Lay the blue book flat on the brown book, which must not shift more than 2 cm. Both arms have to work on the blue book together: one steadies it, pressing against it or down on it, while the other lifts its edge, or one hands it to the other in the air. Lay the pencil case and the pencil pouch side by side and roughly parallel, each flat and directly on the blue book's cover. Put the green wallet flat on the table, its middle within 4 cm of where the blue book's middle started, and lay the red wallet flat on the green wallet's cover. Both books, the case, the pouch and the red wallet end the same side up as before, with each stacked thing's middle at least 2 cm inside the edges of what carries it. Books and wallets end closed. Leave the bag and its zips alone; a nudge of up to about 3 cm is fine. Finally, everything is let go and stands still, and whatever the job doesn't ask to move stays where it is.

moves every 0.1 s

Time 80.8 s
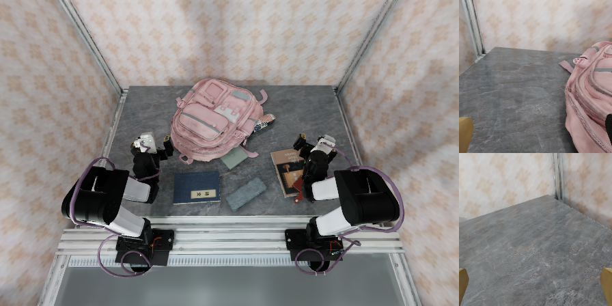C561 R588686368535517592591517463097 L424683373486515598599497514098

R496500493494495497500 L503501495495505505500
R493499485487490495500 L507502489490509509500
R489498479482485493500 L511502484486514513500
R487502476478483491500 L513504481484517516500
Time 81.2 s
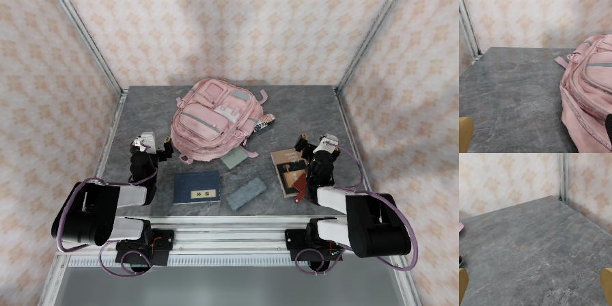C561 R587682365530519593593514467097 L425681371490518598600501509098

R485518475472481490500 L513515480479518518494
R483524475469480490500 L515521480477519519494
R483517476470480490500 L516519480477519519494
R482510475472479490500 L516511482479520518500
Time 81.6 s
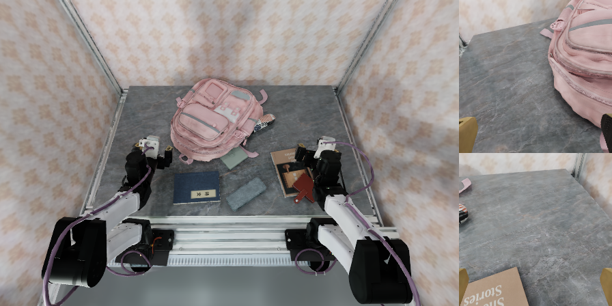C561 R584684357517541590598497482097 L429685364502537593598519491091

R482507474473479491500 L515507482480520518500
R484507472473479491500 L514506481480520517500
R484506470474479491500 L514506480480520517500
R484503469475479491500 L514506478481519517500
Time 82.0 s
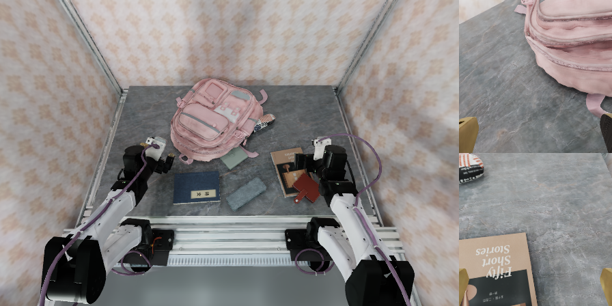C561 R581685350507561579599487502097 L432687359509555583590531470090

R483501468476479491500 L514504477482520517494
R484499468476479492500 L514502477482520517494
R485498468476479492500 L517501476483522515500
R485499468476480492500 L519500475483524512500
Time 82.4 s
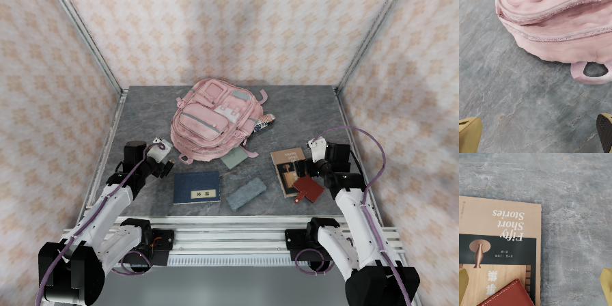C561 R578684342501576565596481522097 L434688354511570571579537451085

R485501467475480492500 L518503473482526509500
R484500465475479492500 L519504472482528506500
R485499465476480492500 L519504471482529504500
R487498464476480492500 L520503470483529502500
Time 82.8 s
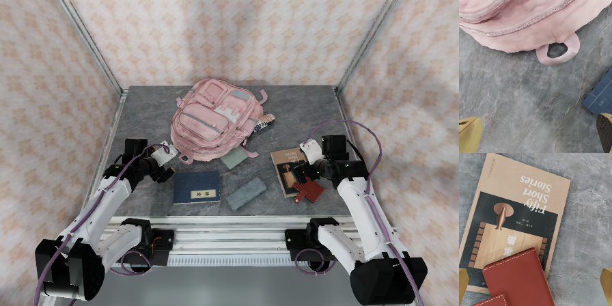C561 R574684335496589546588481544097 L439690347520582554562533429085

R488498464476481492500 L518502471483528502500
R491498464475482491500 L518500471483528501500
R495497471482487493500 L518500470483528501500
R500497479488492495500 L518499469483528500500
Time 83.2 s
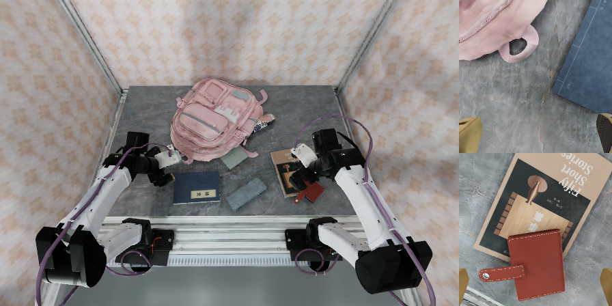C561 R570684329496596527579486560097 L442691341527590535542522412085

R503497485493496496500 L514499474487521499500
R502495490496497497500 L513498475488519498500
R501494493497498498500 L513498476489518498500
R501494495498498499500 L513496478488518498500
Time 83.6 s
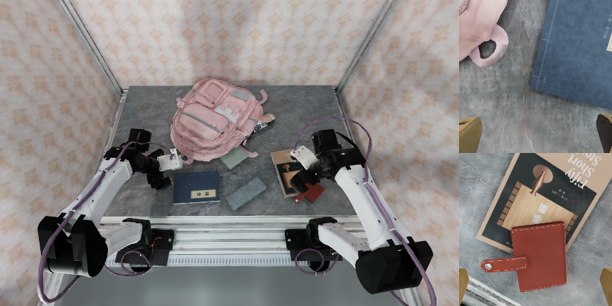C561 R571683327497597524577487562097 L444692336529593522528513405085

R501495496 L512496482490515498500
R500498496 L513495482491514498500
R500500497 L513495481491513497500
L513495480490514497500
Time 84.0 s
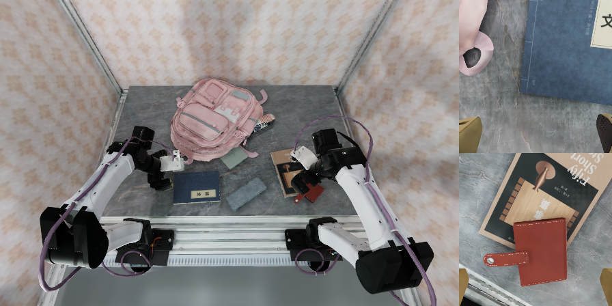C561 R571683326497597523576487563097 L445692334530595514518509402085

L513495480490514497500
L512495481491513497500
L511495483492510497500
L509495486493507497500
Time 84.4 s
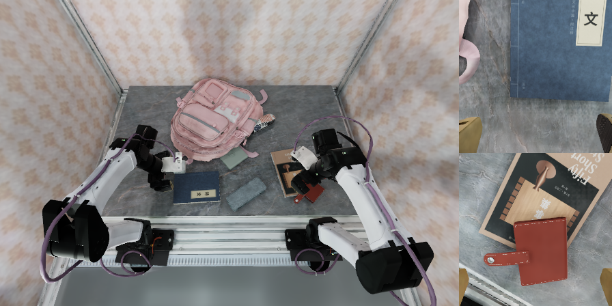C561 R571683325497597523576487563097 L447693332530595507510504401085

L508494487494505497500
L508494488495504497500
L508494489495504496500
L506495490496503497500
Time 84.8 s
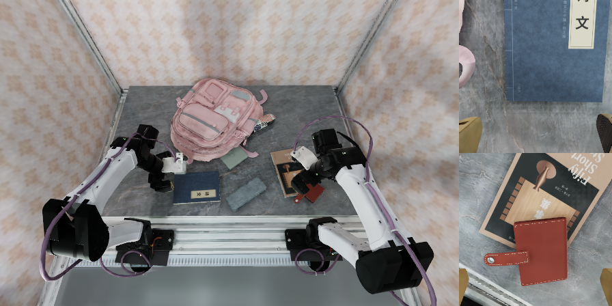C561 R571683325497597523576487563097 L448692331531595504507502400085

L504497492496502498500
L502499494497501499500
L501500497
hold
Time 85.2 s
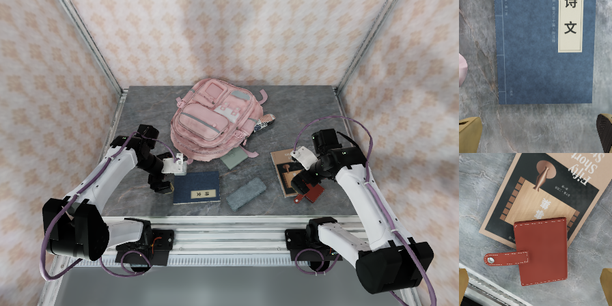C561 R571683325497597523576487563097 L449691329533595501506499400085

hold
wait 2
R504512507503496498500
R508525514506492496500
R511535520508490495500
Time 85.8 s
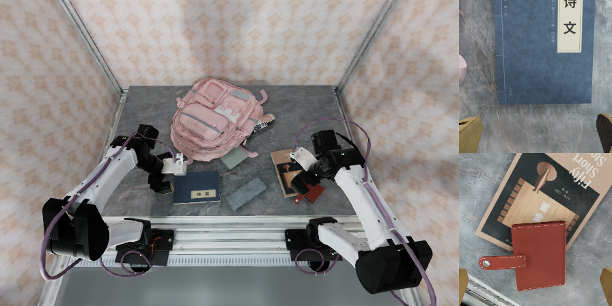C561 R571686326498597524573486567097 L449691329533594501506499400085

R510544515501494497500
R506544514494499498500
R503535511493501499500
R502534505489501499500
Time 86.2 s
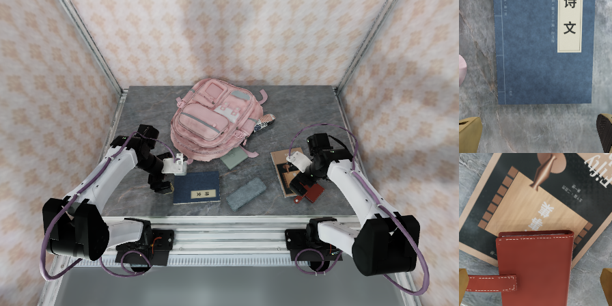C561 R573697329499599516571489570097 L449691329533594501506499400085

R502532500486501499500
R502530498485501499500
R502523500488501499500
R502512505494501500500
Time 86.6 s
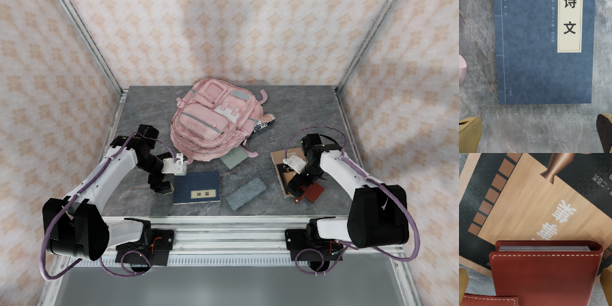C561 R573706328501600500571499571097 L449691329533594501506499400085

R502508507497501500500
R502506504
R502505502
R502504502
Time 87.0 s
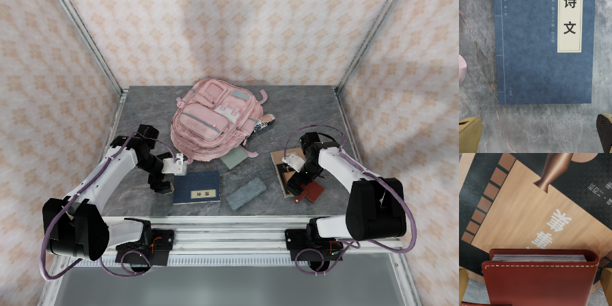C561 R573707329501600499571500571097 L449691329533594501506499400085

R502503502
R502503501499501500495
R502503501499501500495
R502503501500501500490
R502502501500501500490
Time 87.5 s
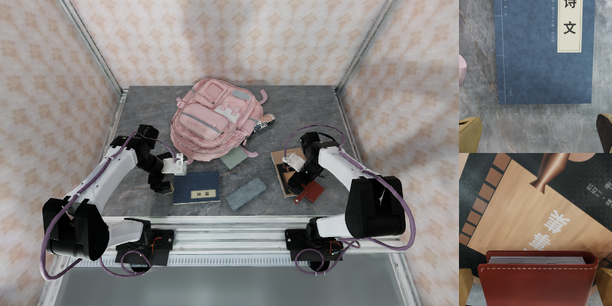C561 R573707330501600498571500570087 L449691329533594501506499400085

R501501501500500500490
R501501499500500500490
R500501499500500500490
R500501499500500500490
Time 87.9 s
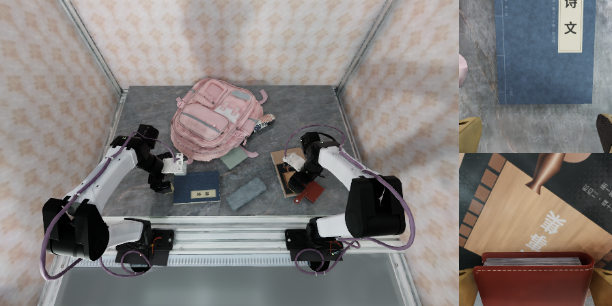C561 R573707330501600499572500570078 L449691329533594501506499400085

R500501499500500500495
R500501499500500500495
R500498499501500500495
R500495500503500500505
R500484495508500501500
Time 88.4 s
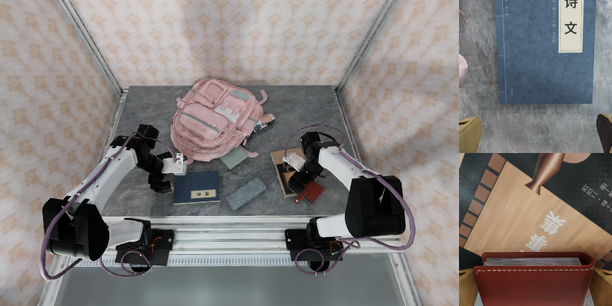C561 R573707330501600499572500570078 L449691329533594501506499400085

R500474490513500501500
R501461488518500501500
R501456486518500501500
R501472485510500501500
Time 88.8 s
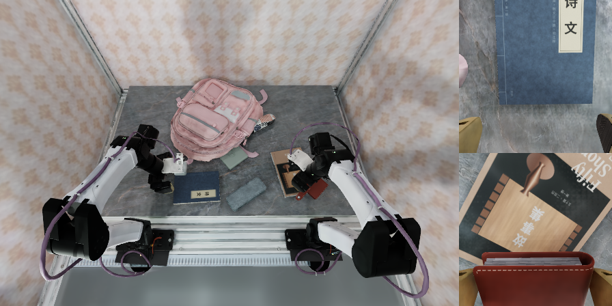C561 R573694330499597523572484568078 L449691329533594501506499400085

R501489485
R501501488497500500500
R500503490496500500500
R500502492497500500500
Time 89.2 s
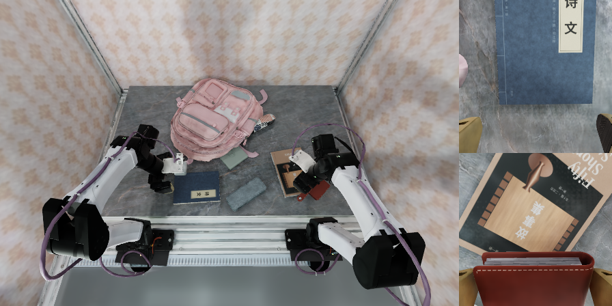C561 R574692329499597524572484568078 L449691329533594501506499400085

R500502493
R500502495
R500501497
hold
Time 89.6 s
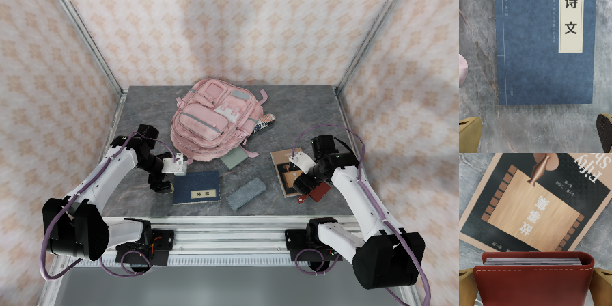C561 R574693327499597522572485568078 L449691329533594501506499400085

hold
hold
hold
hold
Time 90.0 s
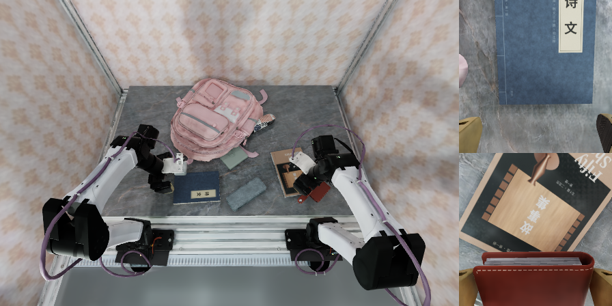C561 R574693327499597523572485568078 L449691329533594501506499400085

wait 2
R487500492499500502500
R474501484498500504500
R463502477496501505500
R472502481496504505500
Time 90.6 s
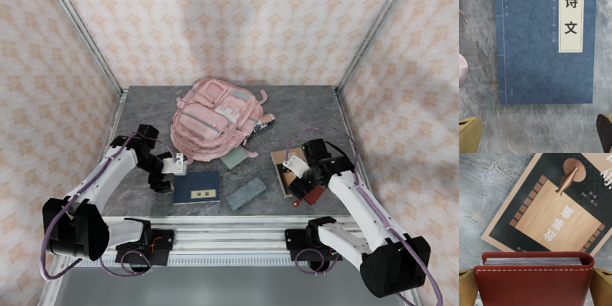C561 R567693324496597522569486571078 L449691329533595501506499400085

R473502483497503505500
R469501484498501505500
R460500482499497506500
R457499483500496506500
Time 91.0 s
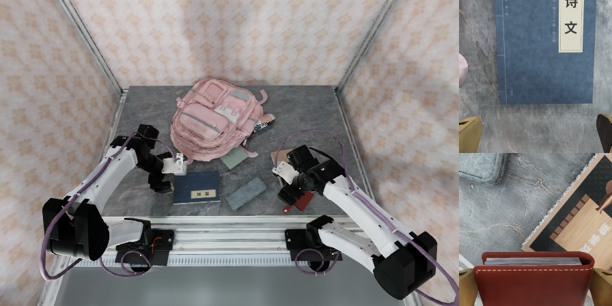C561 R557693318491598520565491576078 L449691329533595501506499400085

R458500485500496506500
R457499487501495507500
R466499494502498506500
R471512499501498504500
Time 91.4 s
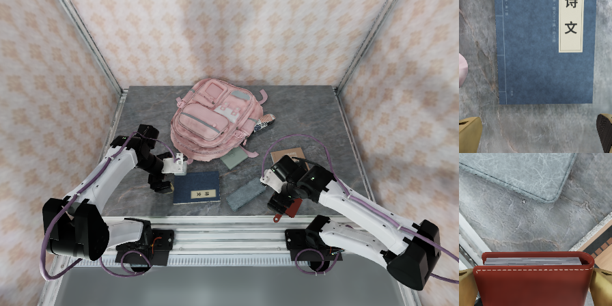C561 R545693311484597517556494583078 L449691329533595501506499400085

R475527501499497501500
R479530501499496500500
R485525502498498498500
R489518504497499497500
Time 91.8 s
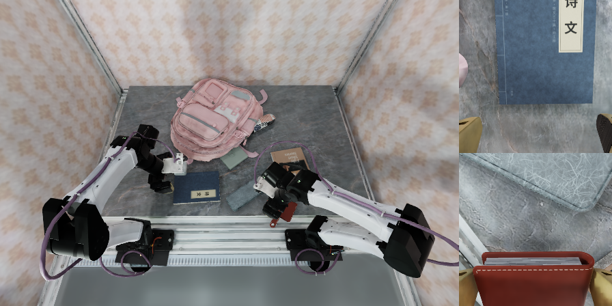C561 R542702309488599511552496586078 L449691329533595501506499400085

R493519503495500494500
R497521500493500492500
R496518501494500493500
R494515503495500494500
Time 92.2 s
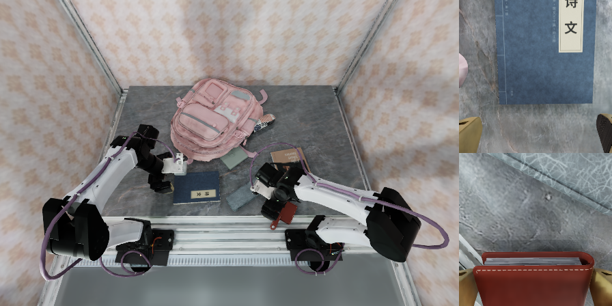C561 R543709308499600502551499586078 L449691329533595501506499400085

R492509505497500496500
R490504507
R488499508
R489498508
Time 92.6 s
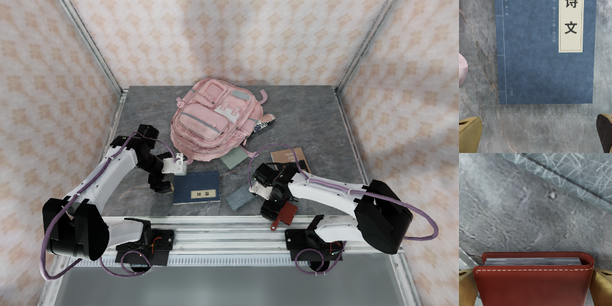C561 R544711307502600498551500586078 L449691329533595501506499400085

R489498508502500502521
R489498508502500502521
R489498508502500502513
R490498507
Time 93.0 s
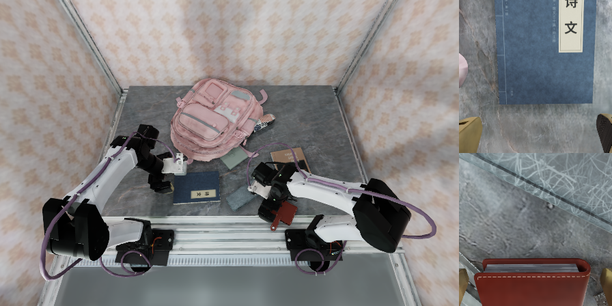C561 R542711309501600499551500586097 L449691329533595501506499400085

R494499504
R497500502
hold
hold
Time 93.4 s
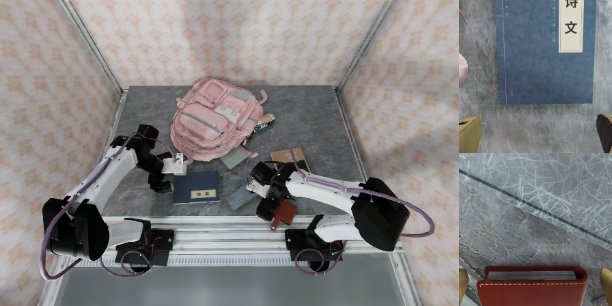C561 R541711309500600500551500586097 L449691329533595501506499400085

R499495501502500502500
R498491502504500504500
R498480502509500510500
R498469502514500515500
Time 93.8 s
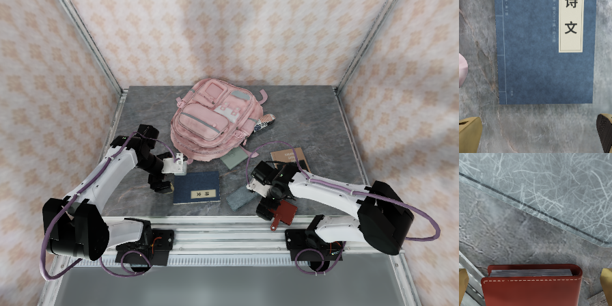C561 R539707311494600506551498586097 L449691329533595501506499400085

R500469501514500515500
R505479496510500511500
R509489493506500506500
R510492492505500505500
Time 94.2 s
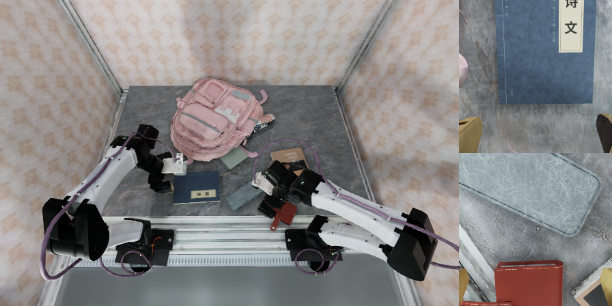C561 R537697312478595520552494585097 L449691329533595501506499400085

R495486497507500510500
R480480501508501515500
R467485504505500514500
R457489508503499513500
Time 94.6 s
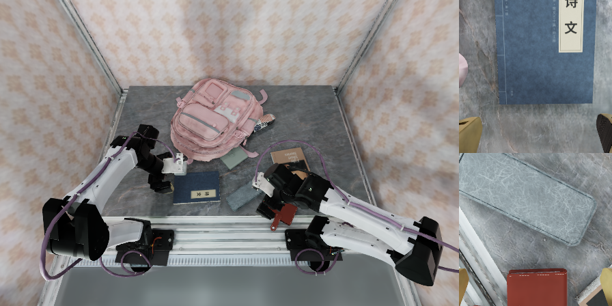C561 R533693311468591525551494586097 L449691329533595501506499400085

R450490511501498512500
R457488512501499512500
R455486512501499513500
R452484511501498515500
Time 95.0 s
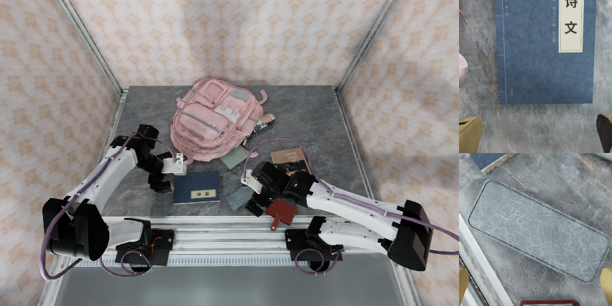C561 R523693313464590523551498586097 L449691329533595501506499400085

R448485510501497514500
R453486509501497513500
R459487508501498512500
R464488507500498510500
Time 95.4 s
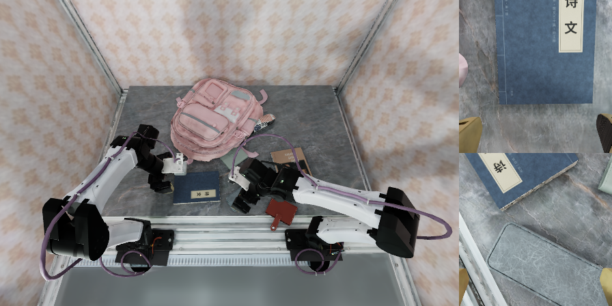C561 R511692316457588522548502588097 L449691329533595501506499400085

R468490506500498509500
R473491504500498508500
R476491504500498508500
R479491503501498507500
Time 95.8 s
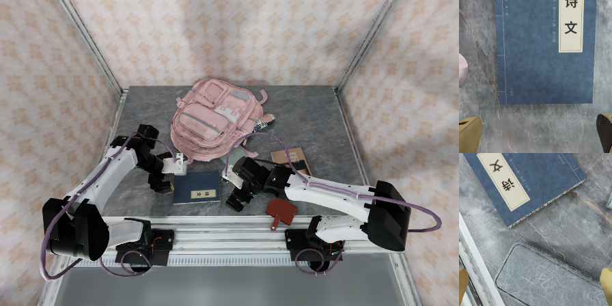C561 R505692317455587520547504588097 L449691329533595501506499400085

R479491504501498507500
R480491503501498506500
R481492503500498506500
R482492503500498506500
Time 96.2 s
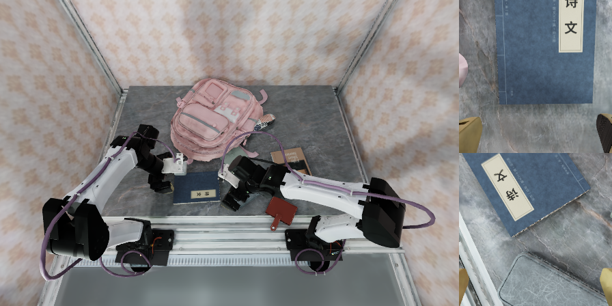C561 R502692317454587519547505588097 L449691329533595501506499400085

R486492502500498506500
R488492502501498505500
R490492501501498505500
R490492502501499505500
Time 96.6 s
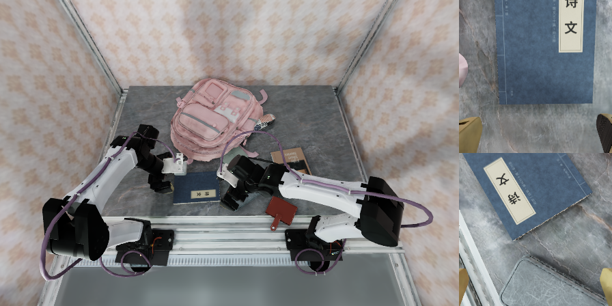C561 R501692318453586519546505589097 L449691329533595501506499400085

R491493501501499505500
R491493502501499505500
R492494501501499505500
R494495501501499503500
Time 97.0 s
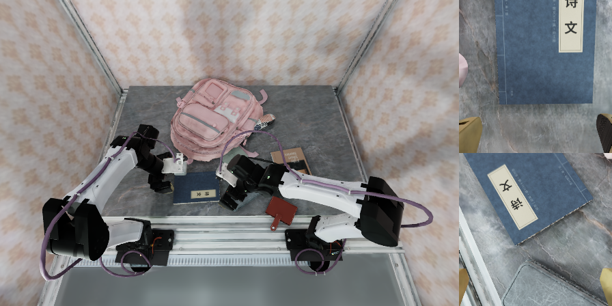C561 R499691318451585519546506589097 L449691329533595501506499400085

R496497501
R498498500
hold
hold
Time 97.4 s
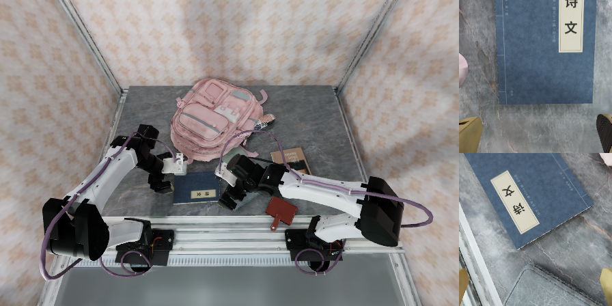C561 R498690318449584519545507589097 L449691329533595501506499400085

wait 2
R488506506502500504500 L495510508509500499500
R475512512505501509500 L490520516517501498500
R474524510504500507500 L485526514519500498500
R482535505502500503500 L483521515521500498500
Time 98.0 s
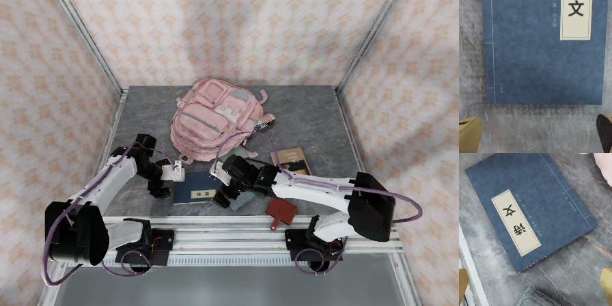C561 R492693320444580522544506590097 L445700327533594506508504400085

R490538503 L485516512518499498500
R493535503500502500500 L486515507514498499500
R496532501500502499500 L494514505506499499500
R499532498499502498500 L501514505499500499500
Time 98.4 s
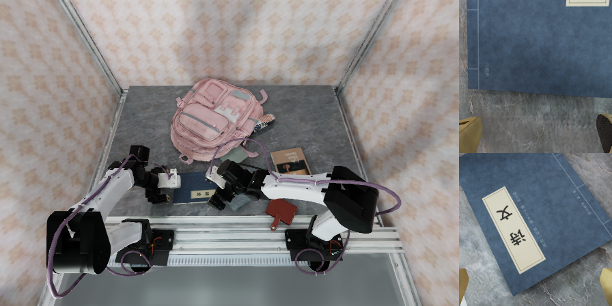C561 R487702321444580521543507590097 L441708326533594512511509401085

R504531496498502496500 L507510507497501499500
R508530496498502495500 L510510506496501499500
R508526496498503495500 L512505506498502499500
R505524496499503494500 L512502507499502499500
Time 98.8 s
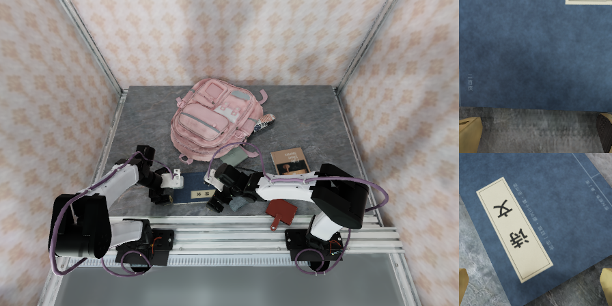C561 R486707320445581520543508590097 L443712325533594506510503400085

R503521496499502494500 L508501507500502500500
R501517497499502495500 L506503505499502500500
R495514495498500498500 L505505505498502499500
R489511492497497500500 L505507504497501499500
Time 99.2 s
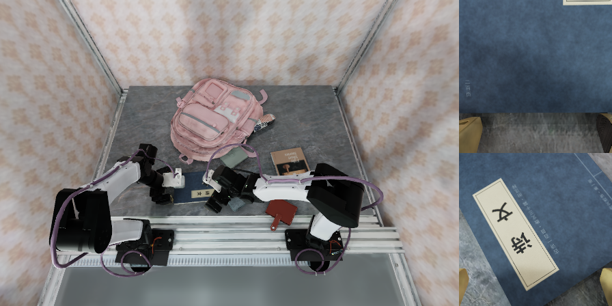C561 R485708321447582523546505589097 L443712325531595503509500400084

R482504487496493505500 L505507504
R474496484496489510500 L505506503
R469489485498488512500 L506504504
R465481487500487514500 L506504504
R462472490505485515500 L505505504
R459463493510484516500 L505504503
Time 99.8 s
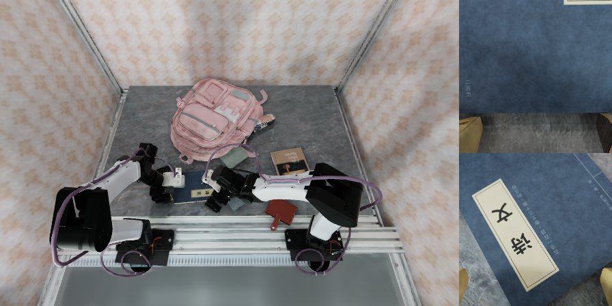C561 R484707321446581523545505589097 L443712326531595502509500400084

R457455493517482518500 L505504503
R462453494522482518500 L505504503
R485468499524486510500 L504505502
R498475502525489506500 L503505502
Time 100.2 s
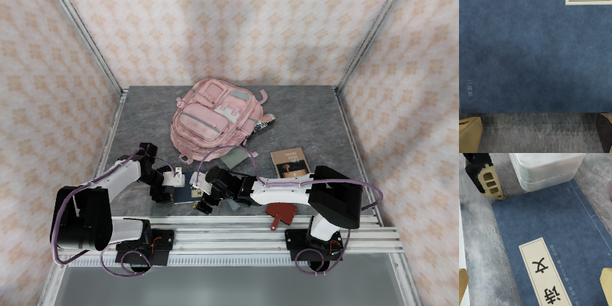C561 R472697318430568523528495596097 L443712326531595502509500400084

R506483502525490502500 L503505501
R510490501526492499500 L503505501
R511492503526493498500 L503505501
R511492503526493498500 L503505501
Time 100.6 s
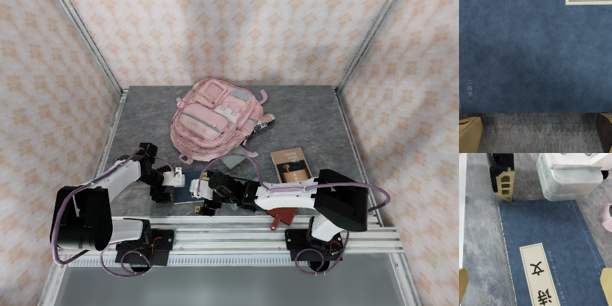C561 R473695317428563529517476596097 L443712326531595502509500400084

R511491506527494497500 L502506501
R510490508528494497500 L502505501
R512491510530495496500 L502505501
R513491511531497496500 L502505501
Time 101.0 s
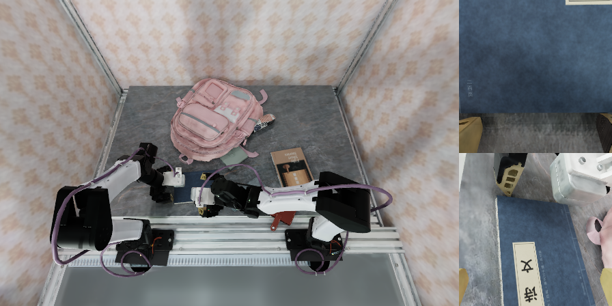C561 R474695317427559536507454589097 L443712326531595502509500400084

R515493511530497494493 L501505501
R516494511529498493493 L501505501
R516492514526500493482 L501505501
R516491516523502493485 L502505500
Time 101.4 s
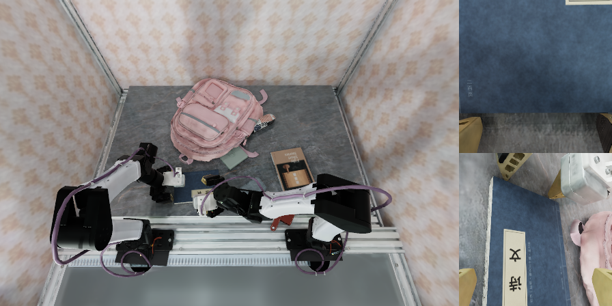C561 R476695318429555545498435576081 L443712326531595502509500400084

R514486518523503493478 L501505500
R512482518524503494485 L501505500
R510481515522502495478 L501506500
R507480513520502497486 L501506500
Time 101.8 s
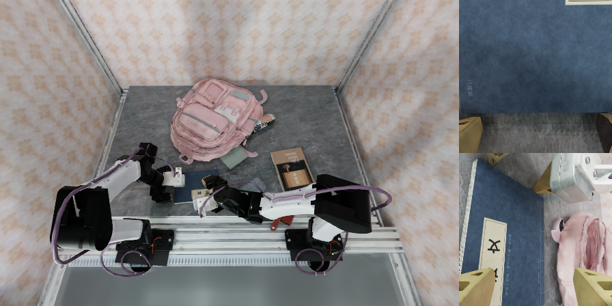C561 R477692321432550554493423563053 L443712326532595502509500400084

R512482513513506502492 L501506500
R516483514507511506500 L501505500
R522484517505514507500 L501505500
R526484519506515507500 L501505500
